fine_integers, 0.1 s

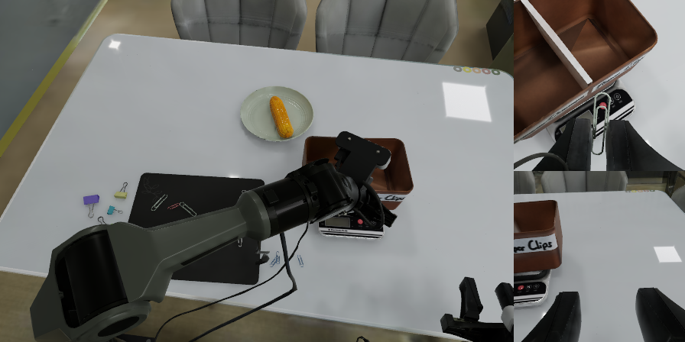R 191 -289 177, 95 0 -32, 1 -100 3, 36. L 318 -84 185, 47 -37 -80, -51 -85 9, 8. Camera 4 35 733, 52 9 -85, 18 -98 0
19126,-28912,17679,25385,441,18232,3575,31786,-8355,18510,26773,-6976,8420,812

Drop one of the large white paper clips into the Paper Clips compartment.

19127,-28908,17686,25374,465,18237,3588,37255,-13730,22894,24075,-9641,11022,442
